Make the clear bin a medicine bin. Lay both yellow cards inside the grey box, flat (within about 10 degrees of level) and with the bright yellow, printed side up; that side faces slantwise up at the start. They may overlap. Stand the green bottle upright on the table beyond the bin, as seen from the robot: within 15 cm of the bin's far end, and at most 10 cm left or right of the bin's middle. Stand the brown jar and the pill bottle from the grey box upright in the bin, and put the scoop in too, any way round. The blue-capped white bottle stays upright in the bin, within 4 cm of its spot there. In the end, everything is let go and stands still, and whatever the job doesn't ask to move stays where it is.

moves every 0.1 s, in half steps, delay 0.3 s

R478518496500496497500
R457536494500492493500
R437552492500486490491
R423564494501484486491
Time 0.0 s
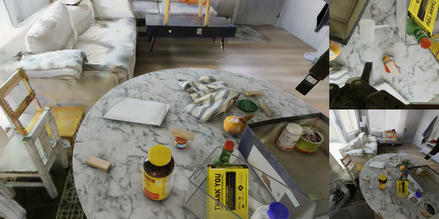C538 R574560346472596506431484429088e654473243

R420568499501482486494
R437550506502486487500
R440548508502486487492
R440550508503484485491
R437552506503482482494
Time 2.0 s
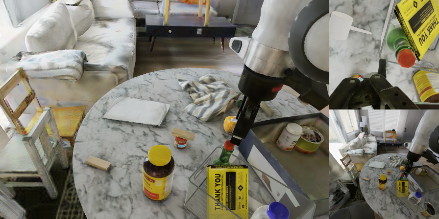C538 R547590342497600501457499410061e628477265

R500496503499496494500
R500494503
R500494503
R499496502
hold
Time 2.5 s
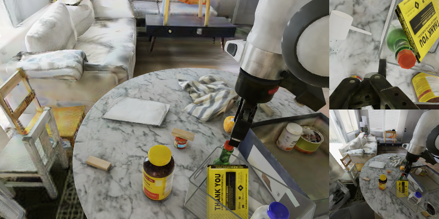C538 R547591342499600500459500409061e627477266

hold
hold
hold
hold
hold
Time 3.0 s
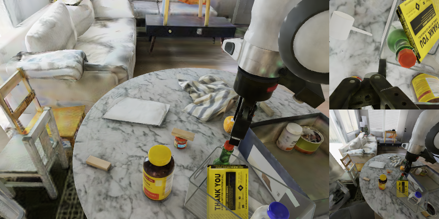C538 R547590342500600500460500408061e626478266

hold
R500516500
R499534502
R499546502
R496552505
R495548504
R496540505
R498532503
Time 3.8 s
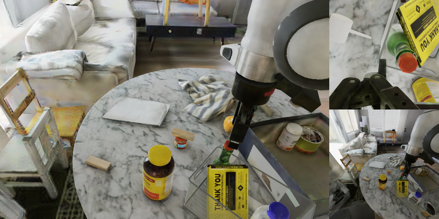C538 R547595342502600499460500408061e625479268

R499526502504500505500
R500524500504500505500
R501524498504500505500
R501524498
R501520498
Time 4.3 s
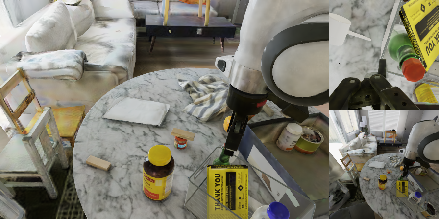C538 R546600343502600499460500408061e622480270

R500514500
R500510500
R500506500
R500506500
R500506500
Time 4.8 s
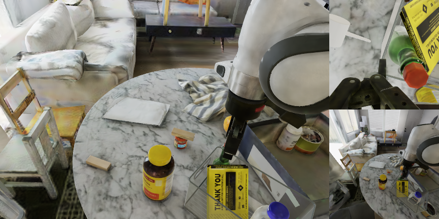C538 R546603343502600499460500408061e621481271

R501504498
R502502497
R502498497
R502496497
R502494497
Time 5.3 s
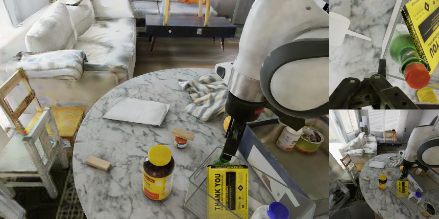C538 R546604343501600500460500408061e621481271

R502494497
R502494497
R501496498
hold
hold
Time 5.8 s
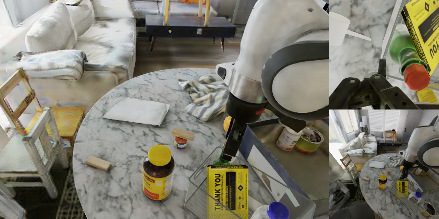C538 R546604343500600500460501408061e621480271

hold
hold
R500502500500500500460
R500502500500500500460
R500502500500500500460
R500502500500500500460
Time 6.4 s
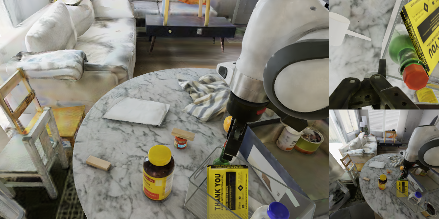C538 R546603343500600500460500408058e622480270

R499500502500500500462
R499500502500500500472
R499500502500500500477
R499500502500500500477
R499474502500500500477
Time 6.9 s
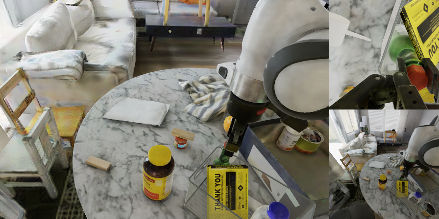C538 R546603343500600500460500408024e622480270

R499448502
R499404502
R500362500
R500332500
R503320500
R498328503500496500490
R493342507500490497490
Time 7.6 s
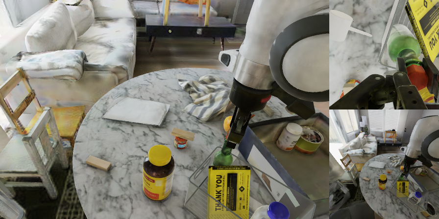C538 R546590343500600500460500408024e626478267

R476382517500486497490
R460416528500486497490
R441468541498486496490
R425506549498486496490
R425524549498488496490
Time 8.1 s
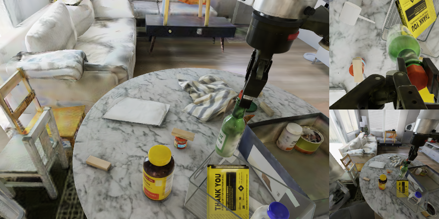C538 R545563344498600501466501406024e630476263

R425544549496488495490
R425554549498490496490
R425558549500490497490
R438542542501492498490
R443548538502492501490
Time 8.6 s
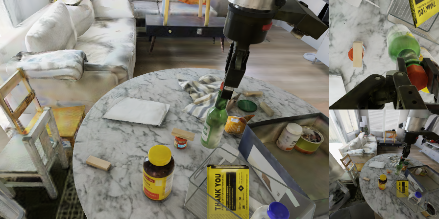C538 R535568351500600500474500404024e622480269

R447556536502492501490
R447568536502490501490
R455554529502492501490
R460562525502492501490
R465566521502492501490
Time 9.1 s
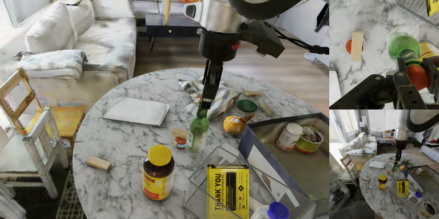C538 R528580356500600499479499402024e614486277

R469568519502492501490
R473558517502494501490
R477552515
R481542513
R483534510502496501490
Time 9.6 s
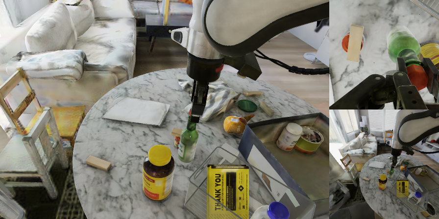C538 R524593358500600499484499401024e609491281

R484528508
R485522507
R488520506
R488518506
R489518505
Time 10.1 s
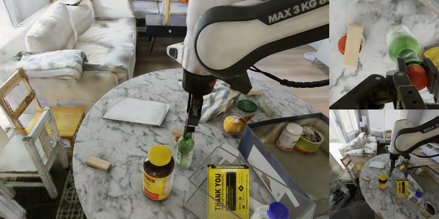C538 R523601359501600499486499401024e606494283

R489518505
R490516503
R490510503
R493506503
R493504503
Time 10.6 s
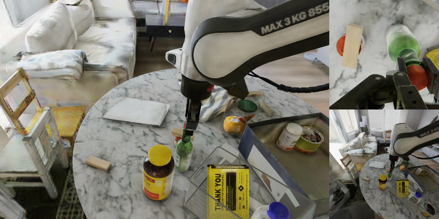C538 R523604359501600499487499401024e605495284

R493504503
R493504503
R493504503
R493504503
R494504501
R496504502
R499504502
R499504502
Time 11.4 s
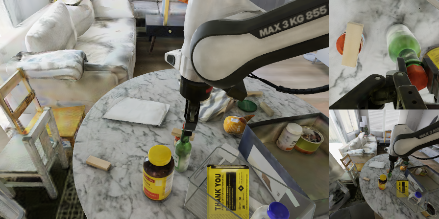C538 R522604359500600500487500401024e605495284

R500504503
R500504503
R500504503
R500504503
R500504503
R500504503
R500504503
R500504503501500498525
R500504503501500498525
R502504501501500498524
R502502501501500498523
R500496500500502500514
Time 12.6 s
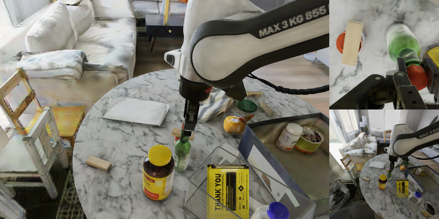C538 R521604359500600500487500401026e605495285

R499488502
R500484500
R501488498
R504492495
R505494494
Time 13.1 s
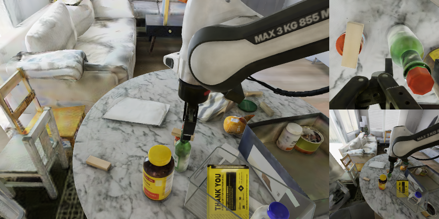C538 R521606360500600500486500401049e604496285

R506494492
R506494492
R506496492
R506498492
R505500494
R504502495
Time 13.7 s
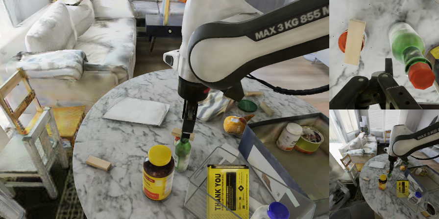C538 R521605360500600500486500401049e604496285

R504502495
R502502497
hold
hold
hold
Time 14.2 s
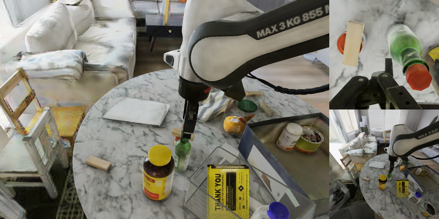C538 R521605360500600500486500401049e604496285

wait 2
R499476502
R499454502
R504434495500496500500
R509422491497492500500
R528438475496488499494
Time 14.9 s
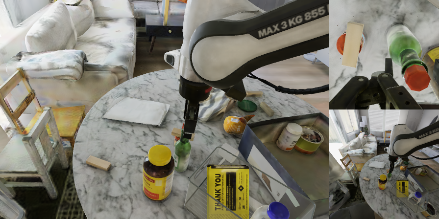C538 R522603360500600500486500401049e606494284

R545460461494484501494
R560494447493484500494
R572518438493486500500
R570530437494486501500
R564534442496488505500
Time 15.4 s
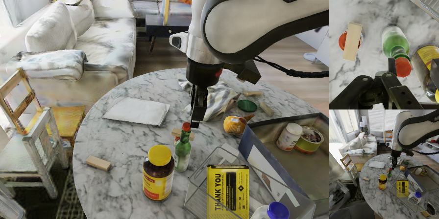C538 R525593356501600499490499401043e610490280

R553532450498490506500
R545526458500492507500
R536520467501492506500
R528514475501492506500
R520512482501494506500
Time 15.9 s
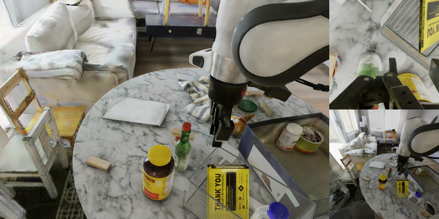C538 R539599344503600495496495400041e617483274

R513508489501494506500
R507508493501494506500
R505506496501496506500
R505506496503496507500
R505506496501496508500
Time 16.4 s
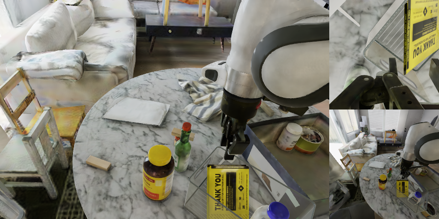C538 R544602339503600494497494400041e620481271

R501504498501496506500
R499500502501496506500
R493496507501496506500
R491496509503496507500
R490496510503496507500
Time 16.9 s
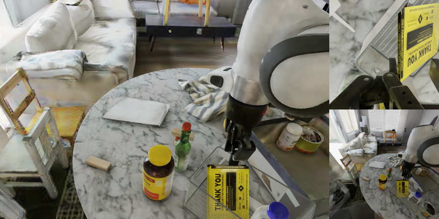C538 R546604337503600494498494400041e622480270

R491496509501496506500
R493496507
R494498505
R495498504
R496500502
